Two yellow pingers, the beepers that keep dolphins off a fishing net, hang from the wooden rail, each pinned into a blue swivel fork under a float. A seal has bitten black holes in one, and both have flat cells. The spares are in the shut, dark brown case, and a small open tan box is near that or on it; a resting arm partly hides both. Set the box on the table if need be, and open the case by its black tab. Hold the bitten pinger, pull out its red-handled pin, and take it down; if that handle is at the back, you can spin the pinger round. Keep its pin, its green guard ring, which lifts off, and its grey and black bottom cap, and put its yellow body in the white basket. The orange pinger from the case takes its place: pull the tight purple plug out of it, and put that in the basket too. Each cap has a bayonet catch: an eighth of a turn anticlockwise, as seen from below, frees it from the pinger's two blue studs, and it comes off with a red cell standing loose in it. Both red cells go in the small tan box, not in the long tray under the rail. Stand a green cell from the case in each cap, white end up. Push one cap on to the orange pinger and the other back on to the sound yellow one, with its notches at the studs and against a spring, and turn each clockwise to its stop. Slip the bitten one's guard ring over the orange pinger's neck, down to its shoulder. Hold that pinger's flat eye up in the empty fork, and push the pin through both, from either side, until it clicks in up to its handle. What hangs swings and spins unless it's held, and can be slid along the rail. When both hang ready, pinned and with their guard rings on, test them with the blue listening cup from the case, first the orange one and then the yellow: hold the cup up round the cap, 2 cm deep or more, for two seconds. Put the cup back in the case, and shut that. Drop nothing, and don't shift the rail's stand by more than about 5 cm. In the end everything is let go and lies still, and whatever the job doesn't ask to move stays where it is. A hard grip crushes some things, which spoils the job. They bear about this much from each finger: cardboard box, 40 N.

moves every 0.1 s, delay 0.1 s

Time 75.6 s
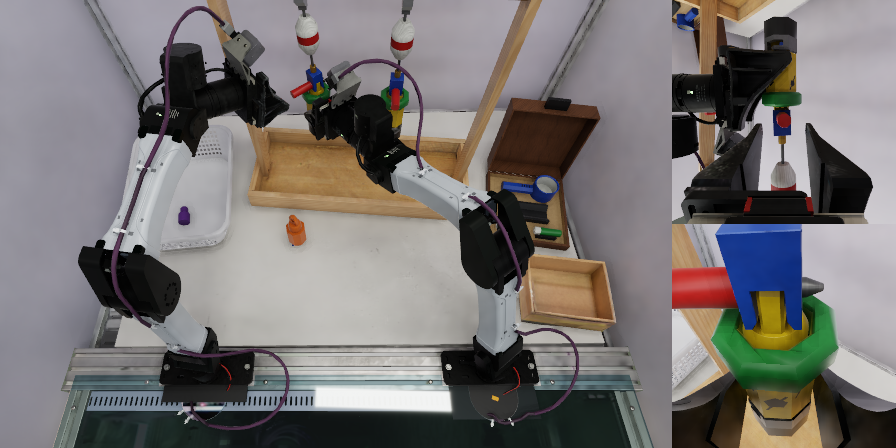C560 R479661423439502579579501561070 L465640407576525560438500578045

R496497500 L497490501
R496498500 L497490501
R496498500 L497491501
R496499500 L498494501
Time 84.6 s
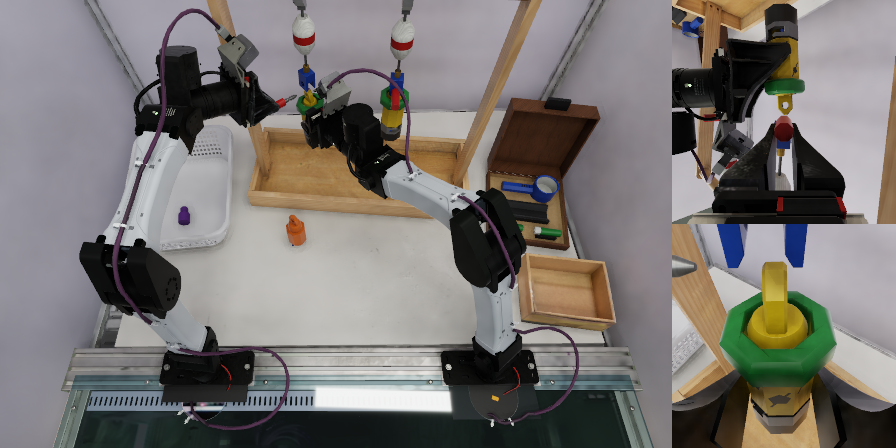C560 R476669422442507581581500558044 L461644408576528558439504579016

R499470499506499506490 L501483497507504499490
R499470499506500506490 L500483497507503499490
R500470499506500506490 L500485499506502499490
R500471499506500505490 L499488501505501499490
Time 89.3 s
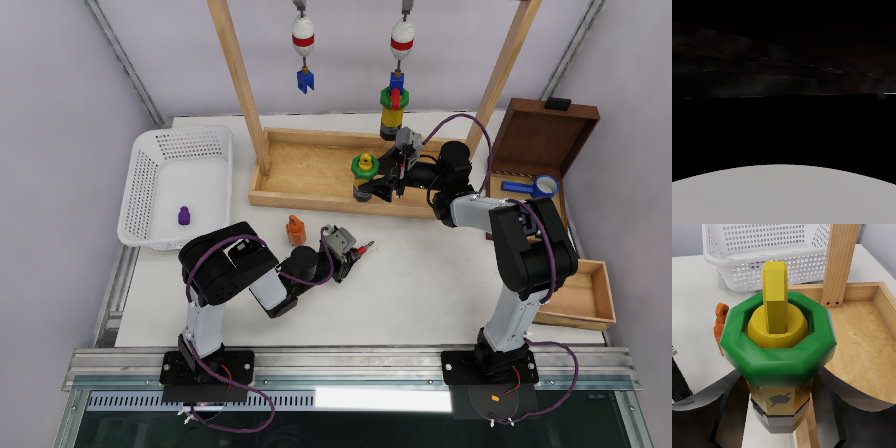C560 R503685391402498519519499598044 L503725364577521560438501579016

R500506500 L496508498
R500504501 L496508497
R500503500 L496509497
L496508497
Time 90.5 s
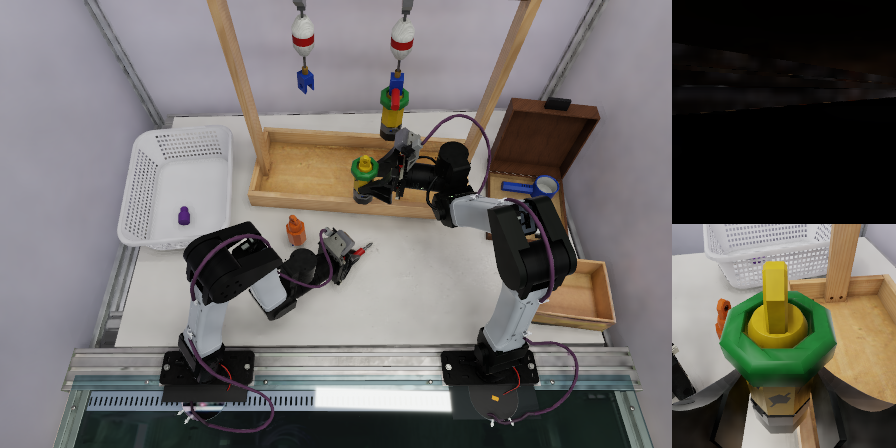C560 R503686391402499519519501598044 L502727364576521561438501578016

L500500500500500500525
L500500500500500500522
hold
hold
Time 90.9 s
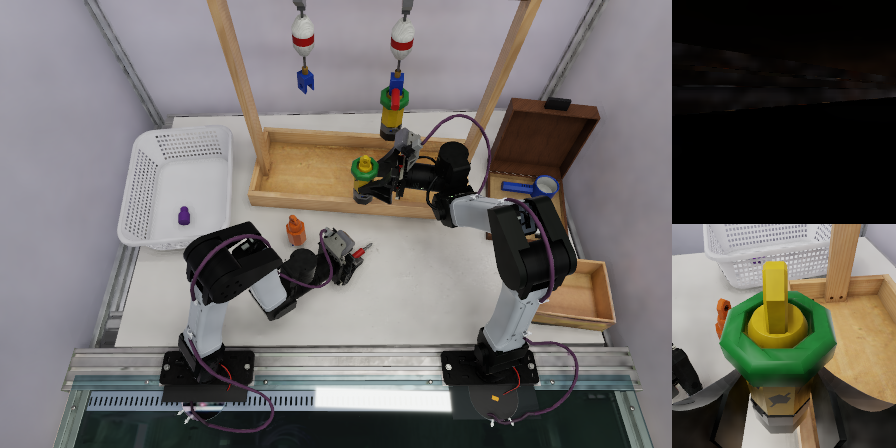C560 R503687391402499519519501598044 L502727364576521561438501578039

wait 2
L493495493496503506500
L487490485493507511500
L484472488494516514539
L485459494497525513539
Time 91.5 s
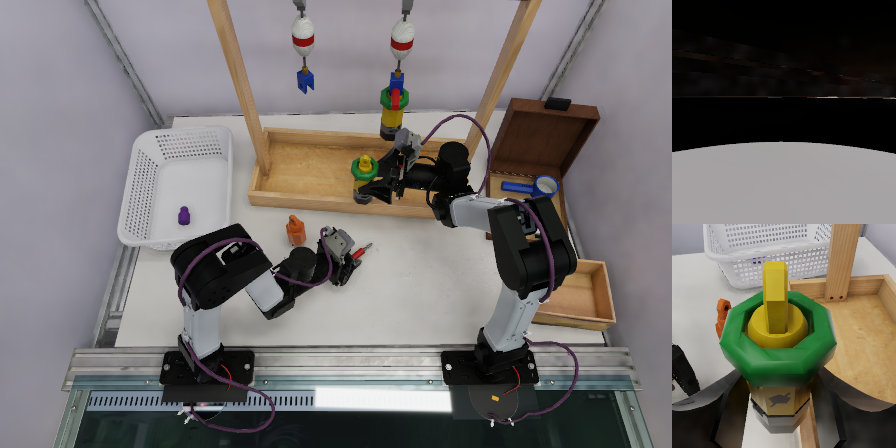C560 R503687391402499519519501598044 L501721362578525557441500581051

L481457507497530514527
L482456513495534513500
L482452512492537510500
L482447508489539506500
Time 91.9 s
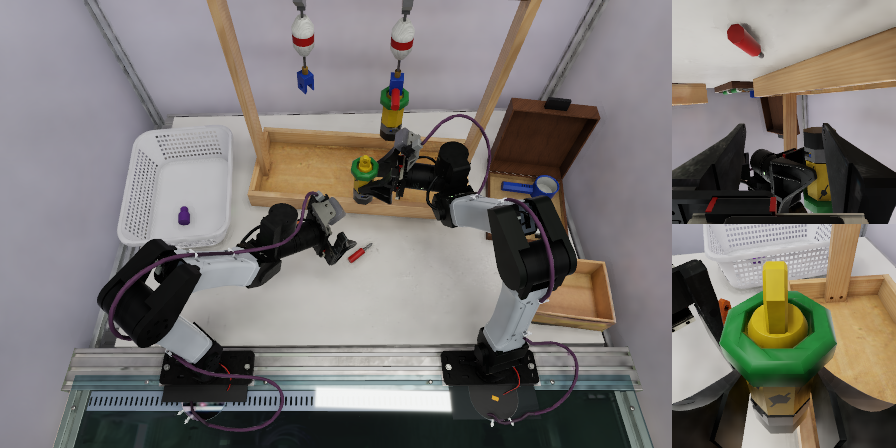C560 R503687391402499519519501598044 L495701373586529542458492590078

L482440513488537500500
L483434518487535495500
L499449519488526495500
L515463514490517496500
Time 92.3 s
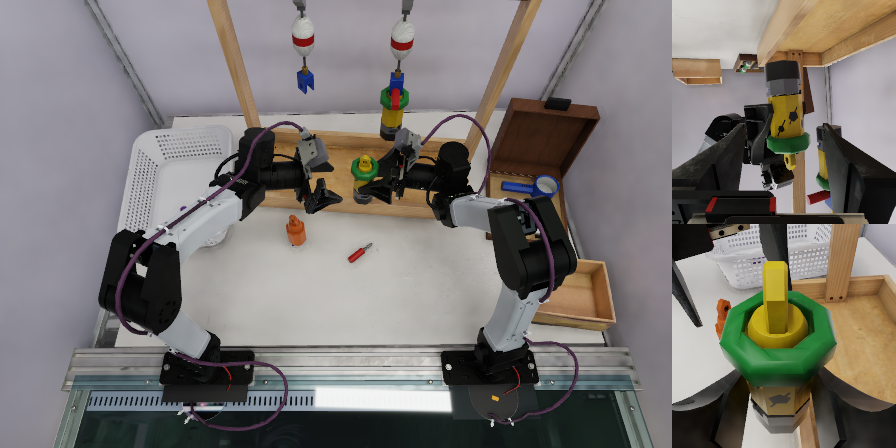C560 R503686391402499519519501598044 L490677390594527520481493598078

L532483500492511497500
L541493496495507498500
L541501491495506498500
L538504494496504499500
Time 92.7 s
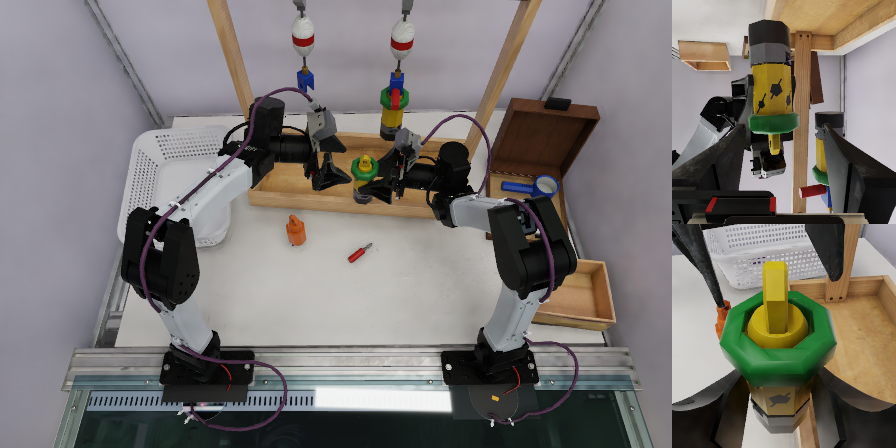C560 R503686391402499519519501598044 L501675391596526510490497599078

L523500498498502499500
L511495501
L503491502
L501490502
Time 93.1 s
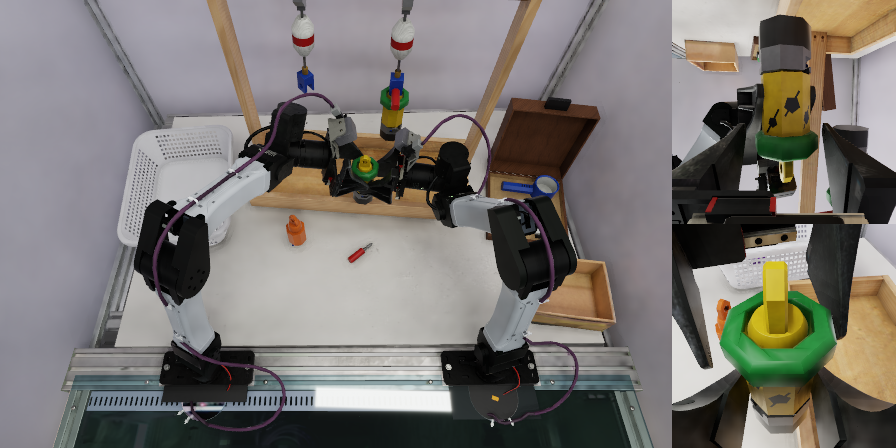C560 R503686391402499519519501598044 L507677389596527508492499600078

L500491502
L499491502
L499493501
L500497499
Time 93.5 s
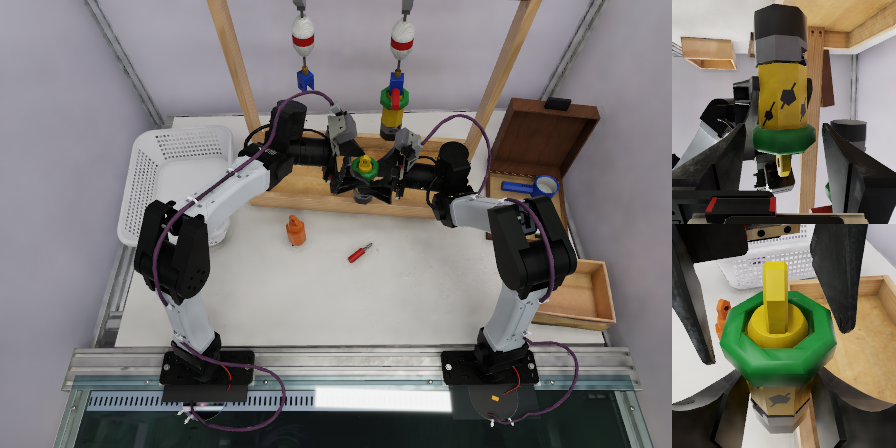C560 R503686391402499519519501598044 L508675390596525509492497600078

L500501497
L500502497
L500502497
L500501498
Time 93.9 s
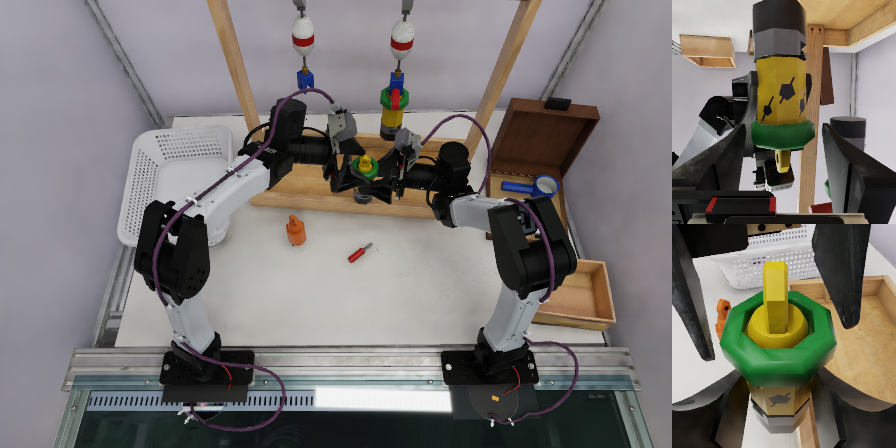C560 R503686391402499519519501598044 L508675390596525509491498600078

hold
hold
hold
hold
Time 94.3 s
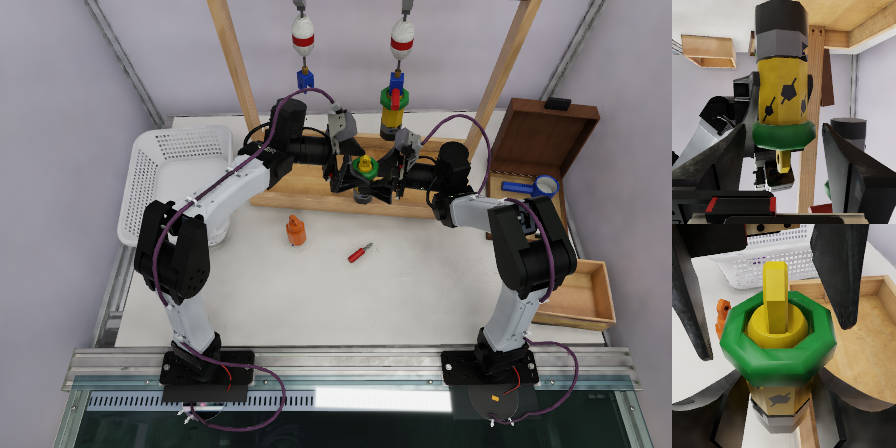C560 R503686391402499519519501598044 L507675390596526508492499600078

hold
L500500499500501500466
L500501500500500500466
L500501500500500500476
L500500500500500500483
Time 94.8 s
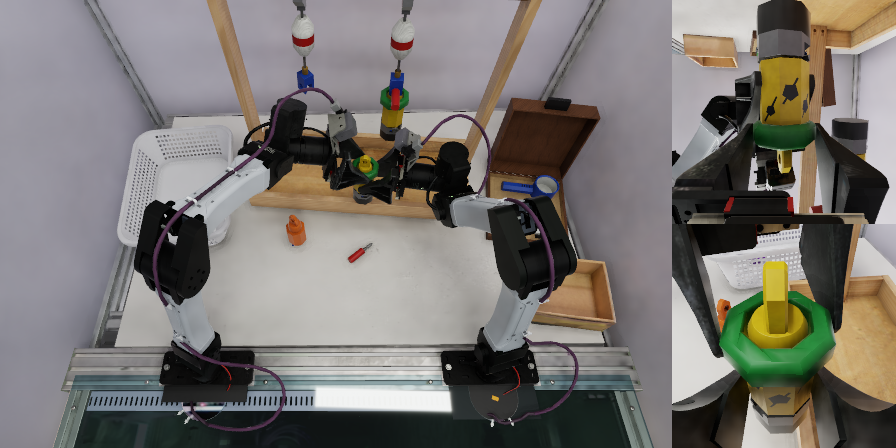C560 R503686391402499519519501598044 L508675390596526508492499600062

L500501500500500500483
L500501500500500500483
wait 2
L499492498498500501490
L497483496496500502490
L498472495496500502490
L498465495497500501490
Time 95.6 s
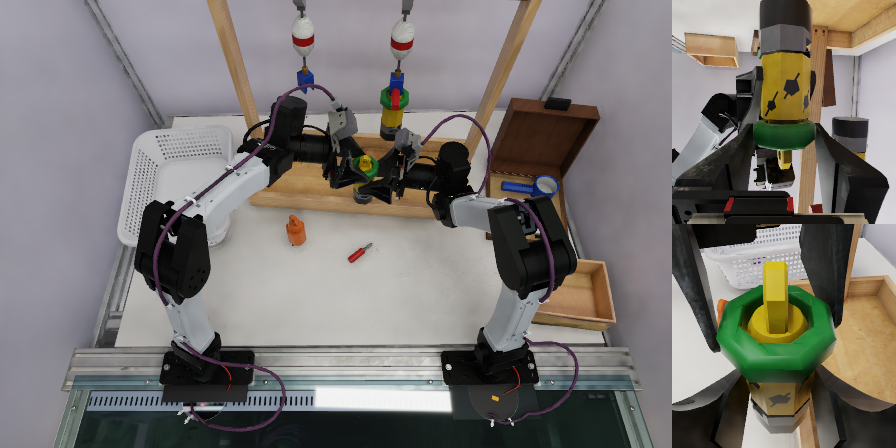C560 R503686390402499518518501598044 L507671390596527507492501600062

L498462496499500501490
L498462497499500500490
L499472498500500500490
L500485499500500500490
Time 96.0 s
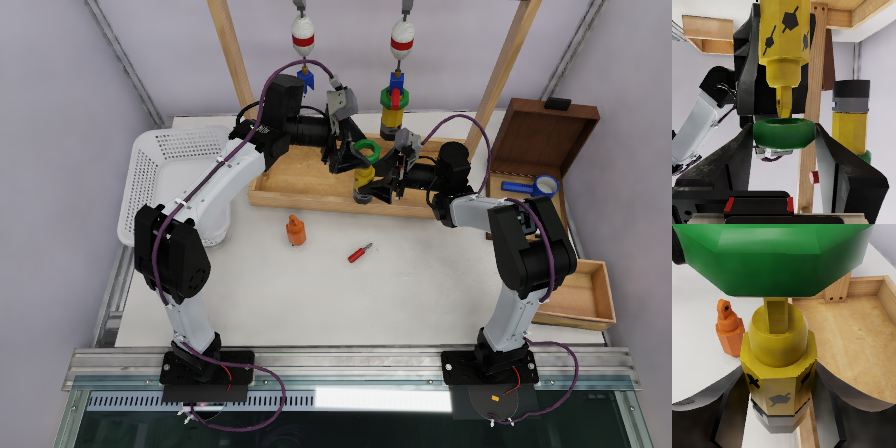C560 R503686390402499518518501598044 L508657390597525508492498600062

L482495499499496502490
L463494501499491503490
L449503502501480503490
L439511500504469503490
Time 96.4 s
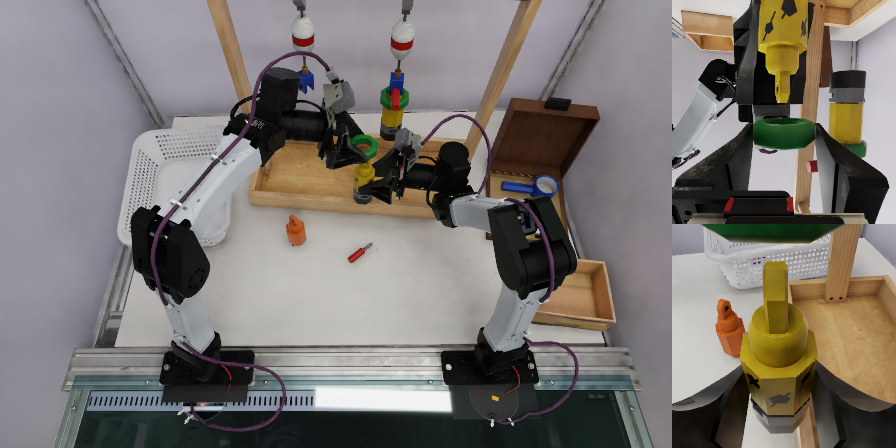C560 R503686390402499518518501598044 L502659391595528512487502599062

L441520493506464502490
L448520494508463500490
R503493508499514499490 L449521499510462497490
R506486515497528499490 L447524503509461496490
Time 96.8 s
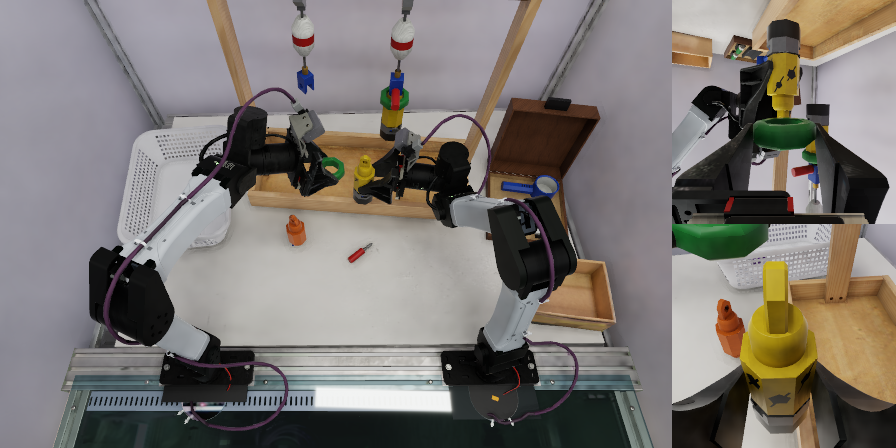C560 R503687391402499519519501598044 L486670382587532538459501591062

R509477515497536498490 L446525502510461494490
R507464512499537498490 L446523501511462492490
R508459510502536498490 L454521501512468492490
R511464511501537498490 L461520501511473492490
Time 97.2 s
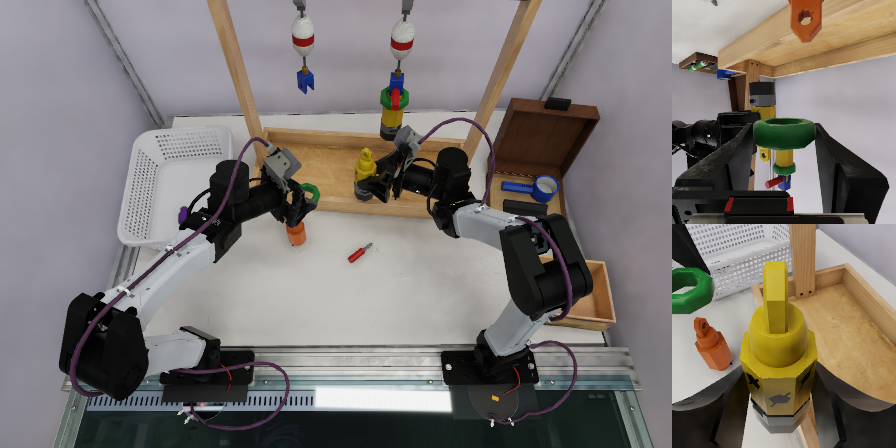C560 R503679392412500547547504588044 L472685377572530563434500575062

R507467504501532499490 L473523504508482495490
R502464498503526500490 L481530504504488498490
R502472498503518500490 L488517506504492499490
R505479501504512500490 L491505508505493499490
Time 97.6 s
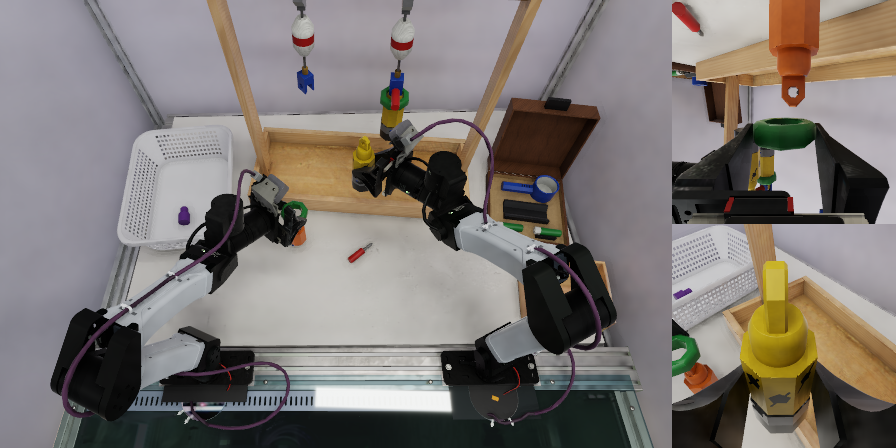C560 R502671390425501566566504575044 L467697375566530569427501568062

R508485506503509500490 L492495508506494498490
R507487506503506500490 L492492508506494498490
R504484503504504500490 L492495506505494498490
R503482502505503501490 L492497505504494499490
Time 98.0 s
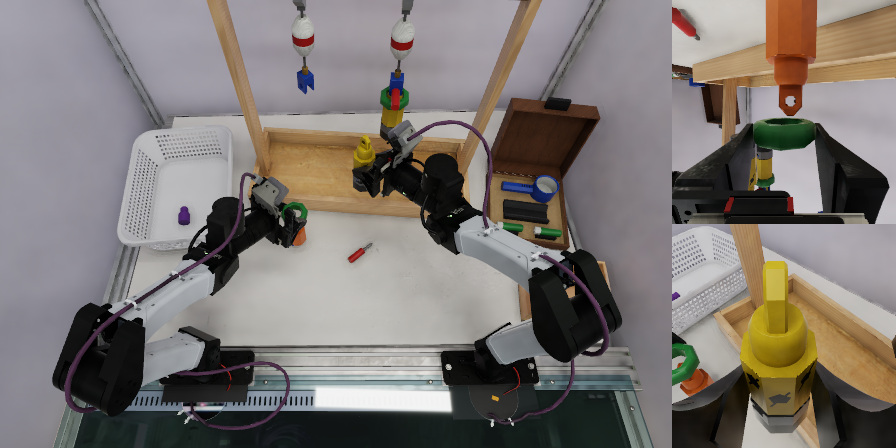C560 R503672391429503570570504571044 L467696376565527571426500568062

R502481501506502501490 L493497505503495499490
R500480500506501501490 L495495504503497499490
R499483500505500501490 L497495503
R497487500504499501490 L498497500
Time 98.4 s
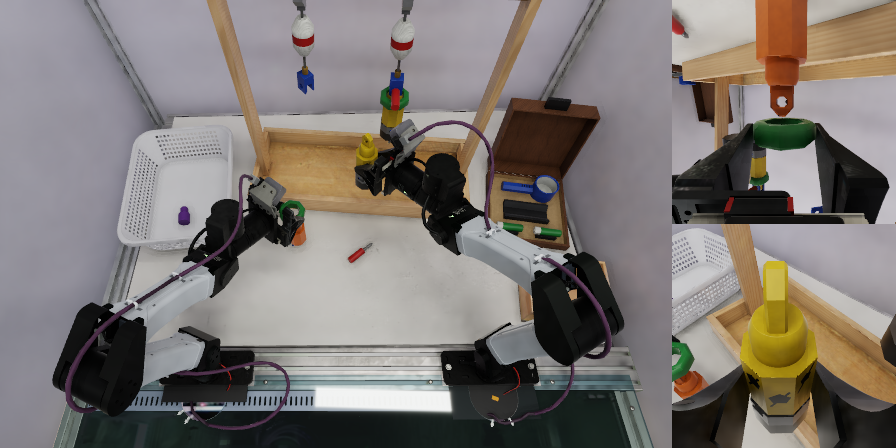C560 R504669392430501572572502570044 L465696377562525574423499564062

R498493500
R498498500
hold
L501502499
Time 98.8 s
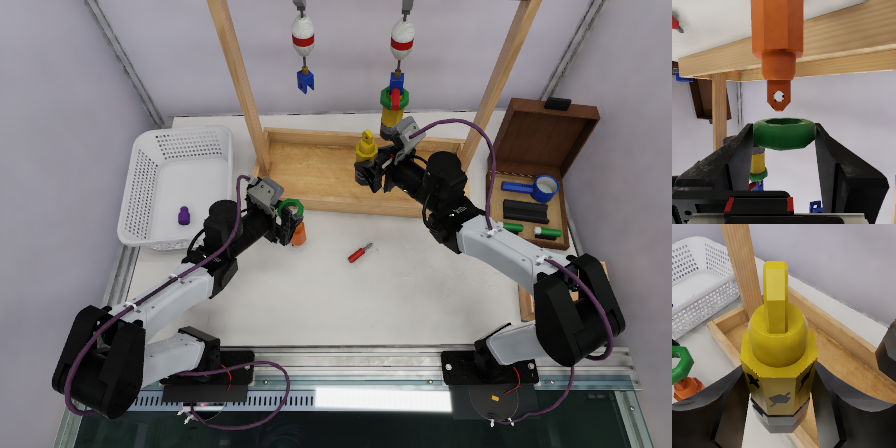C560 R504667392430499572572501570044 L465695377562524575423499564062

L501502499
L501502499
L501502499
L501502499
L501502499
L501502499
L501502499
L501502499
R499502500
R499502500 L501502499
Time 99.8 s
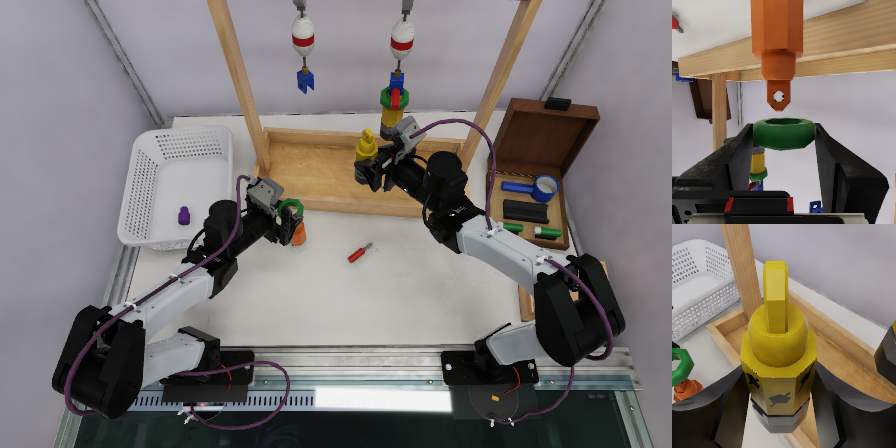C560 R504666392430498572572500570044 L465695377562524575423499564062

R499503500
R500503500 L503504500500500499490
R500503500 L504506500501501498490
R500503500 L505512500
R500503500 L504513502503500497490
R500503500 L504512503505500497490
R500503500 L503511505506500497490
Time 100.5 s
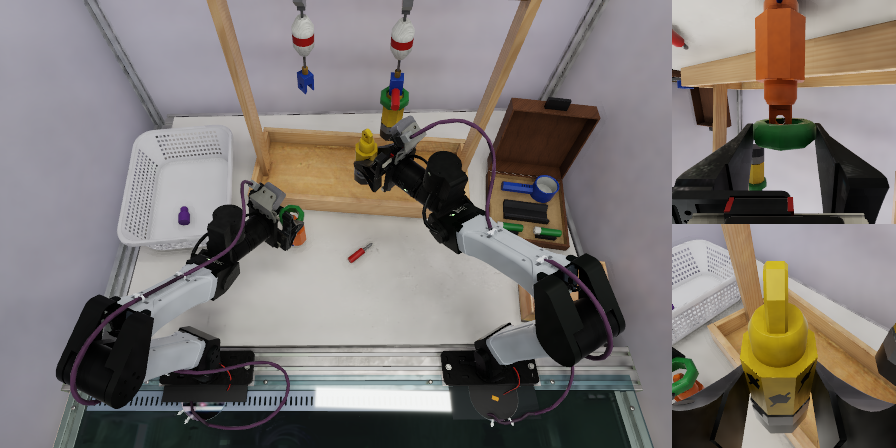C560 R504666392430498571571500570044 L465703377562527574423501564062

R500503500 L503515503504500498490
R500502500 L502520502501500499490
R500502500 L502513501
L501503502503500498490
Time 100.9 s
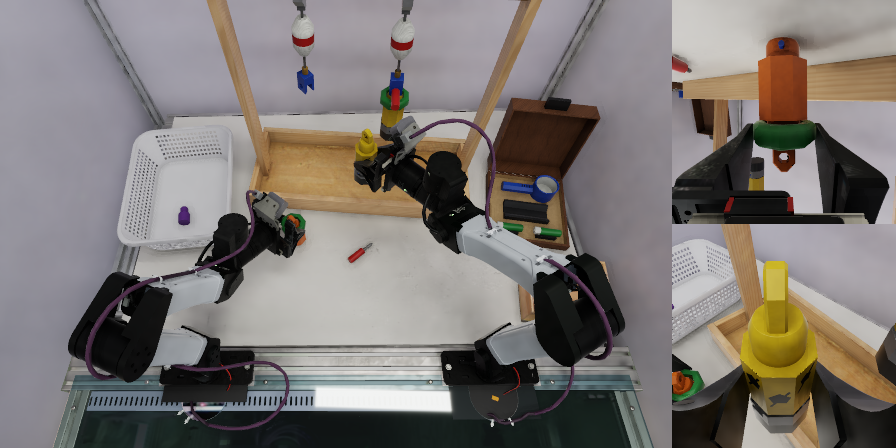C560 R504666392430498571571500570044 L465710377562527574423501564062

hold
hold
L502501499
L502501499
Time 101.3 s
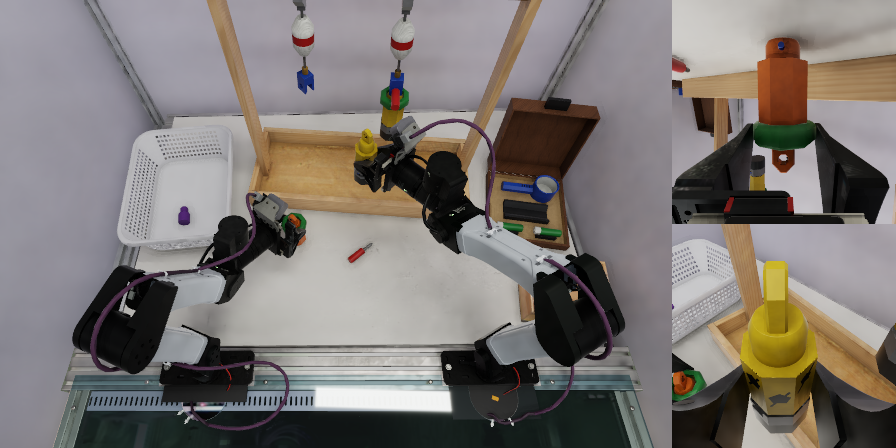C560 R504666392430498571571500570044 L465710377562525574423501564062

hold
hold
hold
hold
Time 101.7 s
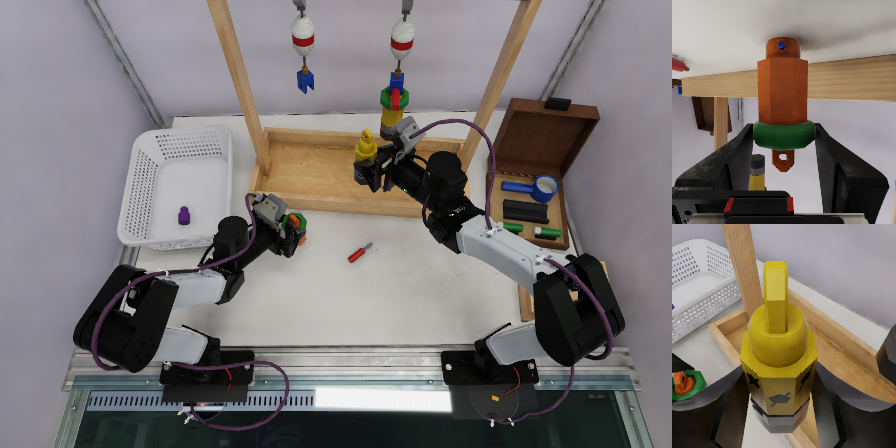C560 R504666392430498571571500570044 L465710377562524574423501564062

L499501500499500501521
L499501500499500501521
L499501500499500501519
hold
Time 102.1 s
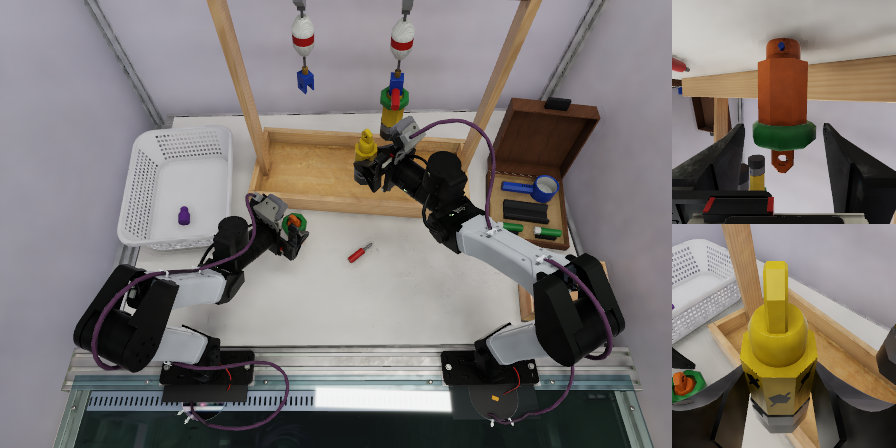C560 R504666392430498571571500570044 L465710377562525574423501564082

hold
L500498501
L501497501
L501496501
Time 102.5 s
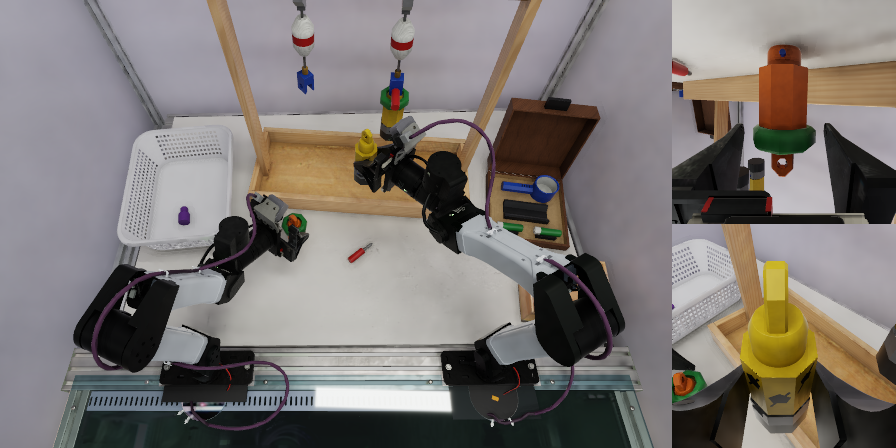C560 R504666392430498571571500570044 L465711376562527574423502564082

L501495502
L494490491496500502500
L487484481491500504500
L486456483497500501500
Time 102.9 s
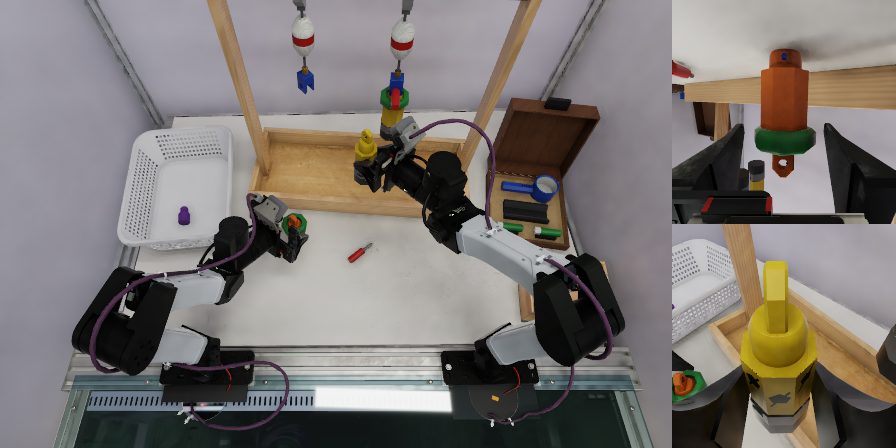C560 R504666392430498571571500570044 L464710374562529573423503564082

L489435490503500498500
L506432499513502492486
L523435505520505488486
L542450507523509483490
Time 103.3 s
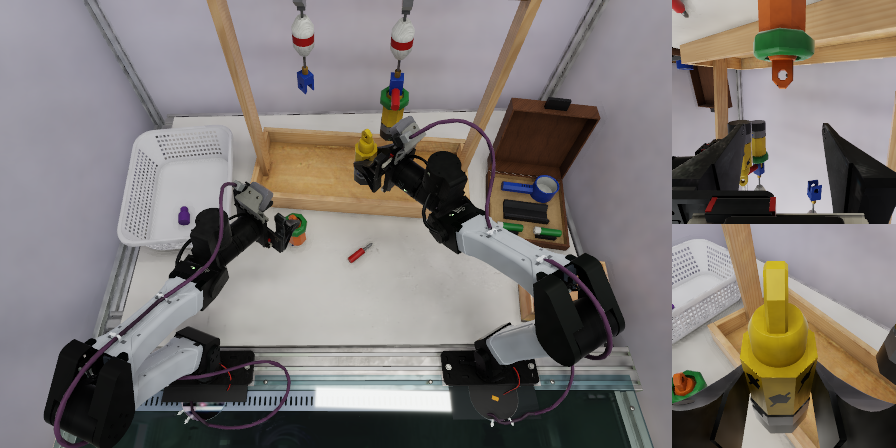C560 R504666392430498571571500570044 L463686373564513576423498564069

L554450510527511478500
L557459512525510476500
L556464511523509475500
L553476518517505480500
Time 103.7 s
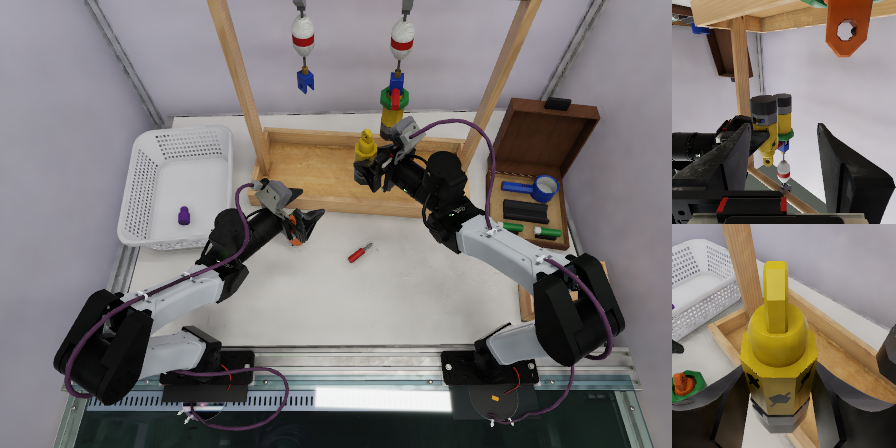C560 R504666392430498571571500570044 L482684375575494566434499575068

L552479526513503484500
L547478534509500488500
L542480535505499492500
L534478530504498494500
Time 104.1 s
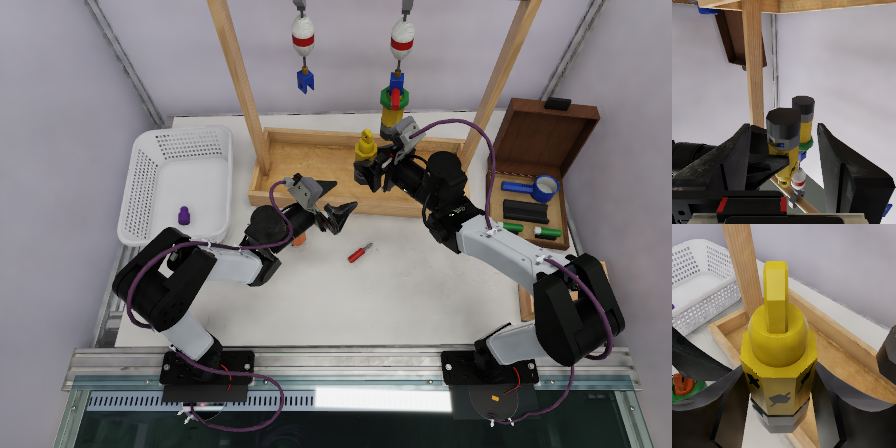C560 R504666392430498571571500570044 L499683383577484562437499578068

L531479527503498495500
L520488518501498497500
L510498511
L503505506
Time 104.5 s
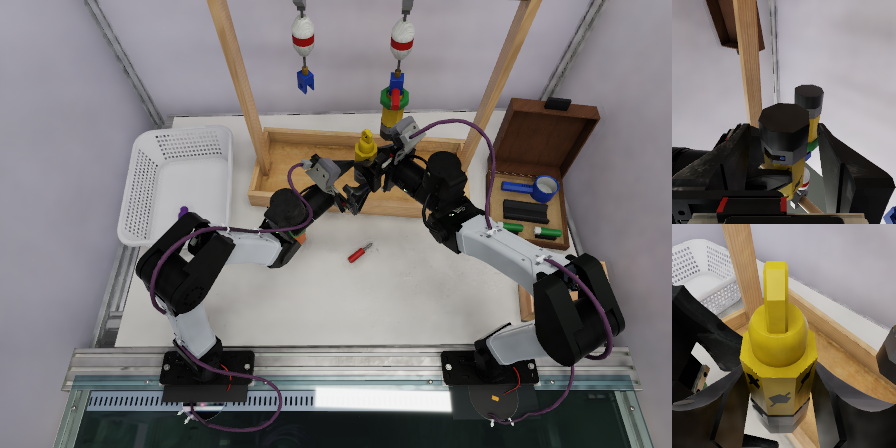C560 R504666392430498571571500570044 L506677389576478561437499578068

L501505504
L502504504
L502504504
L502503504
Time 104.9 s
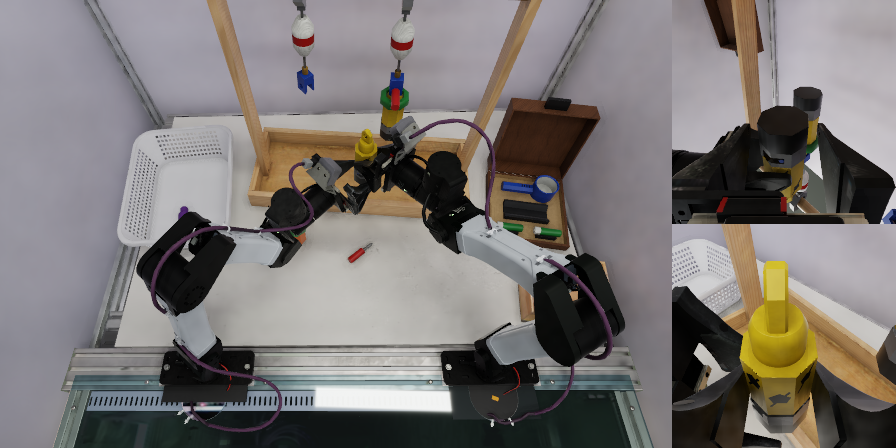C560 R504666392430499571571500570044 L506678390576478562437499577068

L502501502
hold
L500498500
hold
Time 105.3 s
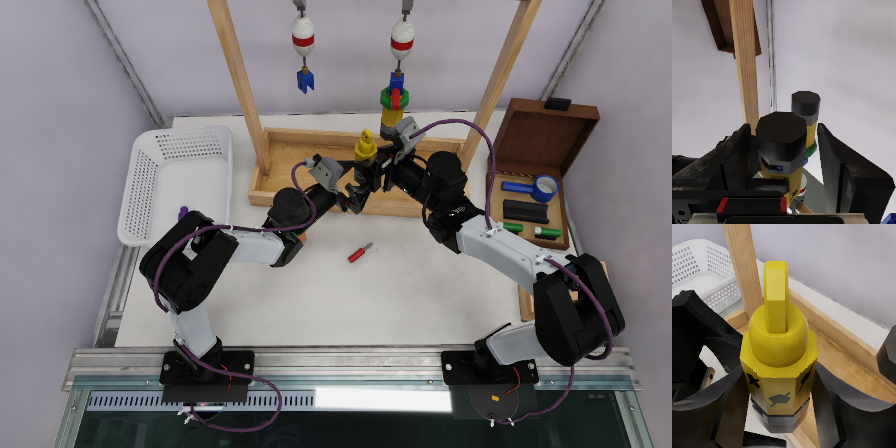C560 R504667392430499571571500570044 L507679390575479563436500577068

hold
hold
L500499500500501500464
L500499500500501500464
L500499500501501500474
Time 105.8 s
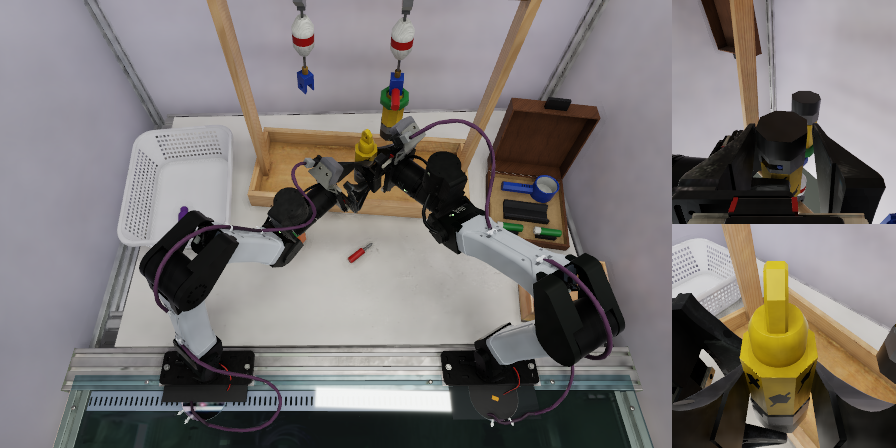C560 R504667392430499571571500570044 L507679390576479562437500577047

L499499500501500500486
L500499500501500500486
L500499500501500500486
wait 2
R497500495500491500490 L502499496500507500490
R493500490500482500490 L504499493501515500490
R493500490500477500490 L505499492501519500490
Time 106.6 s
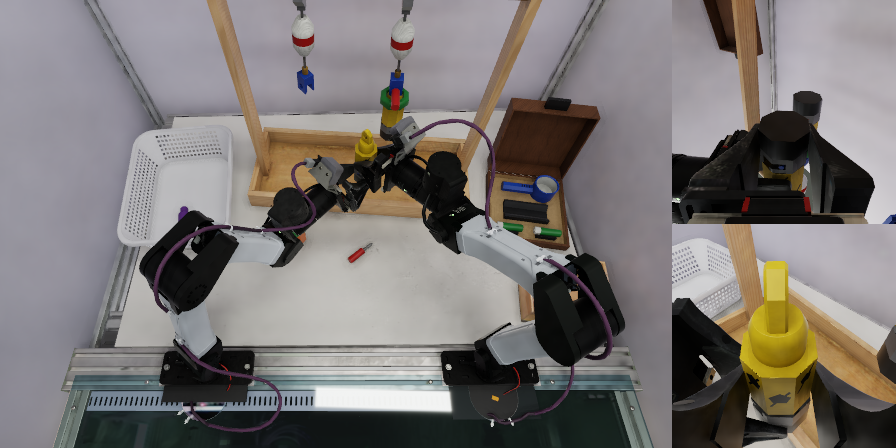C560 R504667391428499569569500572044 L507679390577479560439500579047

R492499490500474500490 L504498492501521500490
R492496490501473500490 L503495493501520499490
R492491490501473501490 L502490493502520498490
R494489492502475501490 L501489495503518498490
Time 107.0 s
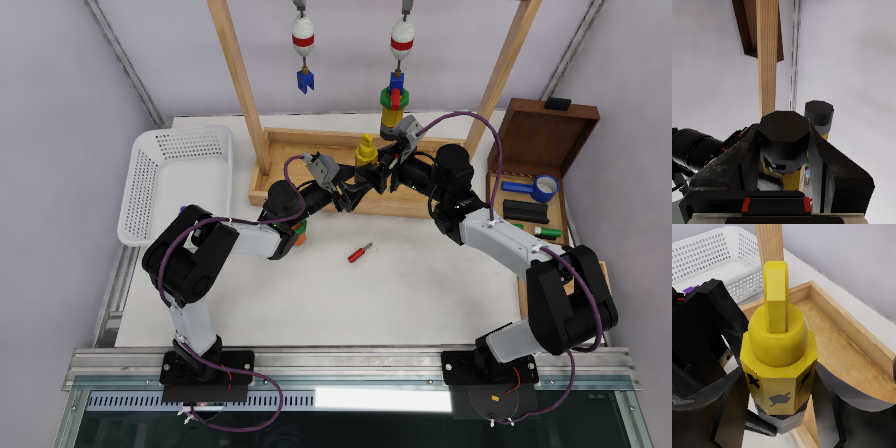C560 R504669391416500554554501584044 L507681389587482546453501588047

R496490494501477501490 L500489497503517498490
R497492497501485500490 L499490499503511498490
R499492499500492500490 L499489500503505498490
R499489499502496501490 L499496499501502499490
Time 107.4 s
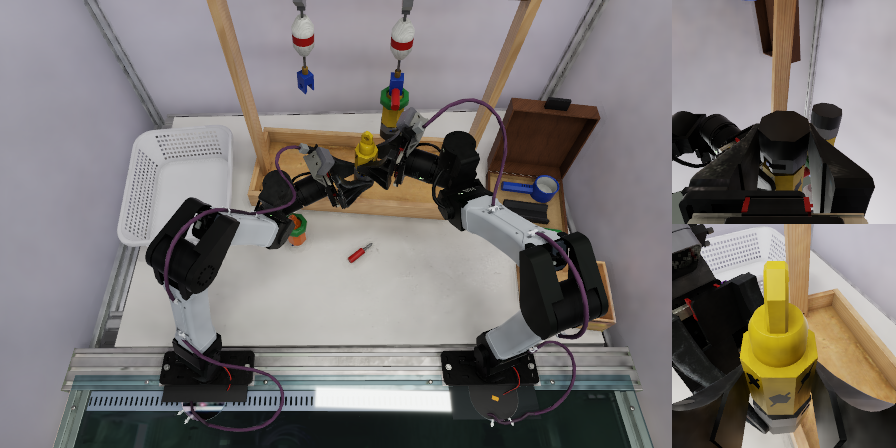C560 R504668391409499542542500591044 L507681390591482536463502593047

R500485500503497502490 L499502499499501500490
R500479501505497502490 L499506500498501501490
R500473501507497503490 L500511499496501502490
R500472501505498502490 L500511499497501501490
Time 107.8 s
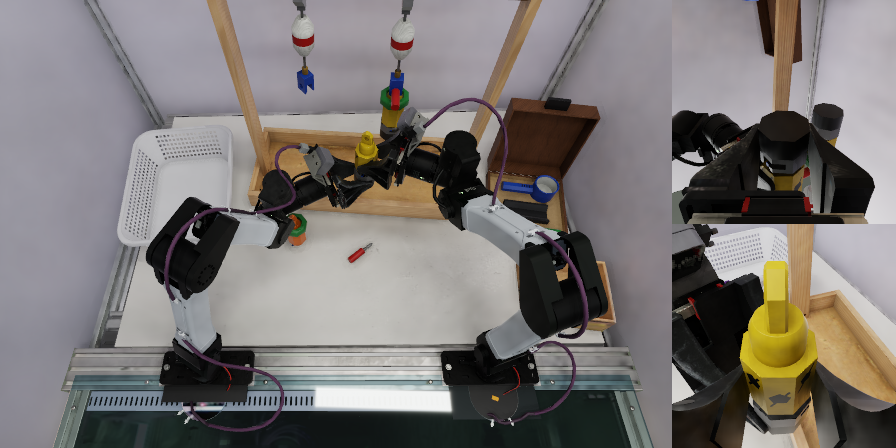C560 R504668391409499541541499591044 L507681390591482536464502593047

R500472501503498501490 L499510499
R500473500500498501490 L499507499500501500490
R501476498497499500490 L498501498502501498490
R502480497495499499490 L498497498504501497490
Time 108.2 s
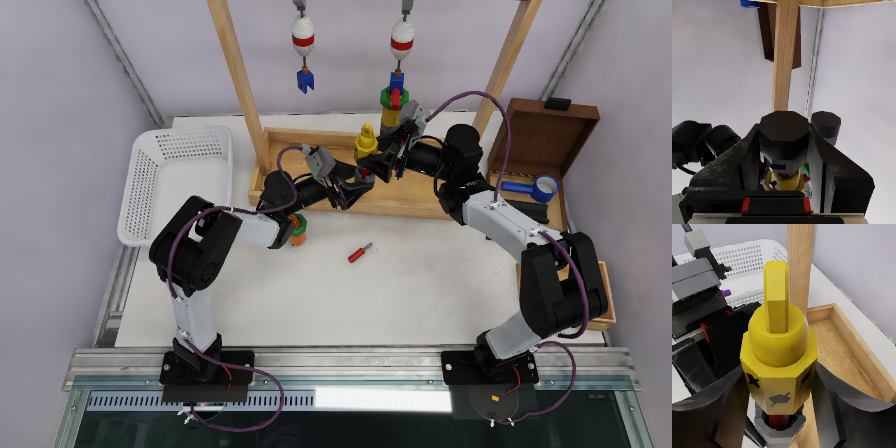C560 R503662392408496540540497592044 L508684390592484536464503593047

R503480496494500498490 L498494498505501496490
R503478496496500499490 L497493497505501497490
R503478496 L497493497504500497490
R503481496 L497494497503500498490
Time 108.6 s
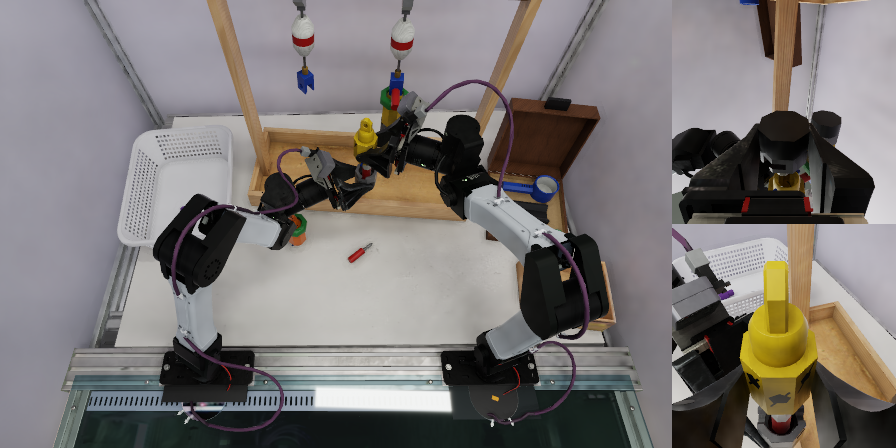C560 R503659392408499540540500592044 L508684390591481536464501593047

R503485496 L497495498502500498490
R503487496 L497497498
R503486496 L497498498
R503485497 L497500498
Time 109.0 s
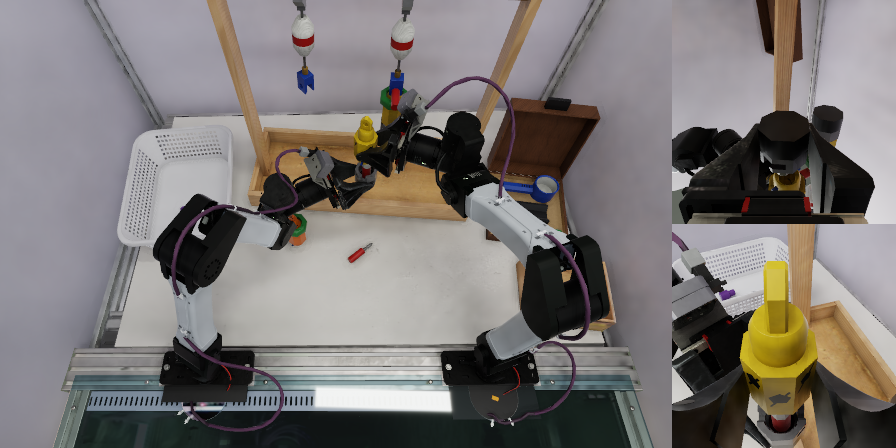C560 R503659392408500540540501592044 L508682390591478535464500593047

R503485497 L498502498
R503485497 L498503499
R502490498 L498502500
R501497499
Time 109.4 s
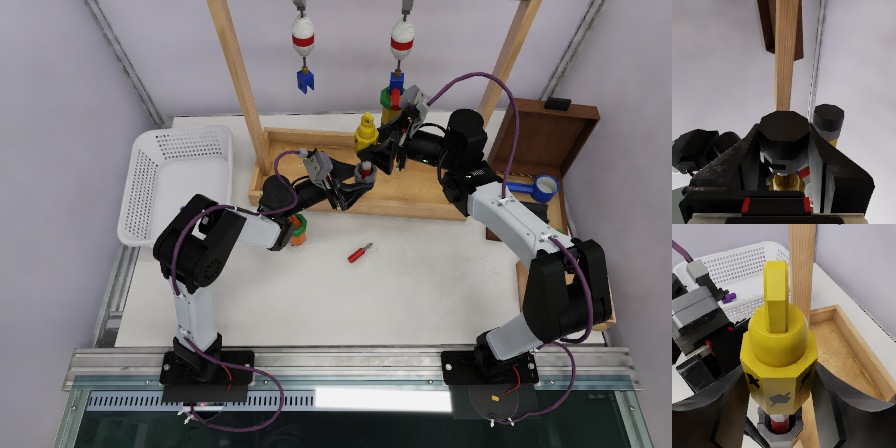C560 R503655391408499540540499592044 L507683390591479535464500593047

R500503500
R500505501
R500504501
R500503501
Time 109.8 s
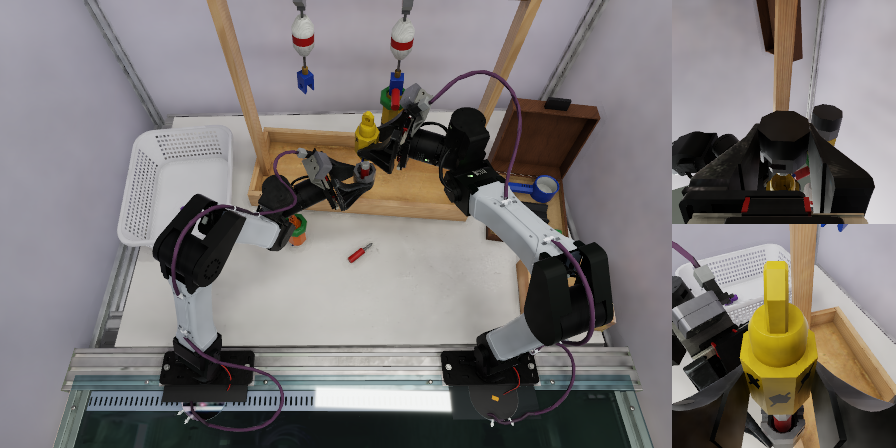C560 R503655391408499539539500592044 L507683390591479535464500593047

R500503501
R500503501
R500503501
R500503501
R500503501
R518503491499498499490
R535504481498496498490
R551512476498503494490
R555519471499509490490
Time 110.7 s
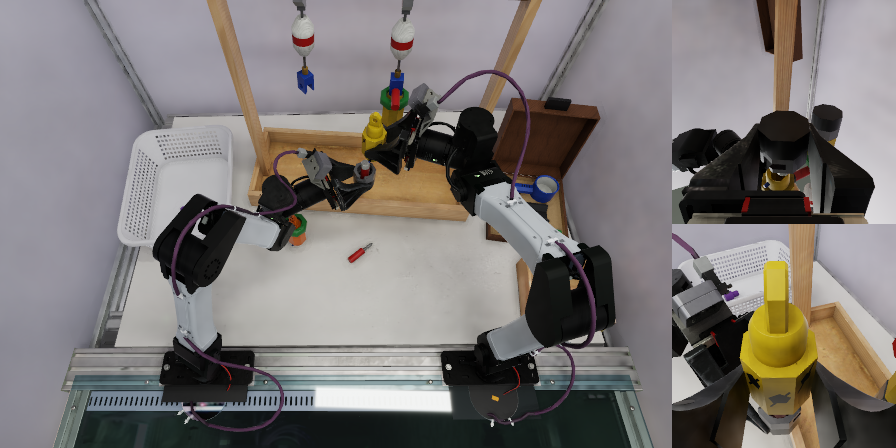C560 R512656390409501541541502591044 L507683390591479535464500593047

R547534464501514480490
R542551462502517472490
R539567460501516463490
R541577460500515456490
